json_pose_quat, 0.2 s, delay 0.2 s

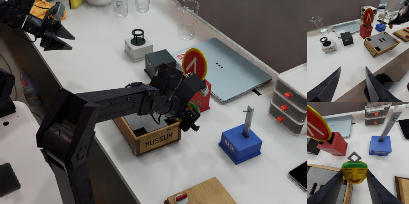R 406 -163 146, 72 14 -68, 5 -99 -16, 52. L 247 268 200, 73 -43 -53, -51 -86 1, 59. Camera -118 -784 890, 41 63 -66, 84 -55 0
{"right": {"position": [0.406, -0.163, 0.146], "rotation": [0.082, -0.916, 0.010, -0.393], "gripper": 0.052}, "left": {"position": [0.247, 0.268, 0.200], "rotation": [0.130, 0.844, -0.229, 0.468], "gripper": 0.059}}

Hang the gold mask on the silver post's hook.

{"right": {"position": [0.453, -0.205, 0.154], "rotation": [0.050, -0.819, 0.012, -0.571], "gripper": 0.011}, "left": {"position": [0.247, 0.269, 0.200], "gripper": 0.060}}
